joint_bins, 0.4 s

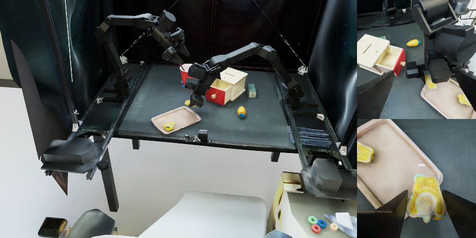R joints 10 131 110 -43 12 17, -129 75 74, 6 48 -88, 100 -6 4, 43. L joints -1 70 73 -44 -1 1, -76 115 287, -16 -75 -64, -97 23 -2, 86. Camera -1344 37 872, 80 7 -60, 9 -100 0

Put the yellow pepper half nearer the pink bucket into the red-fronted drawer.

112 115 131 90 123 60 0 128 128 128 128 128 128 255
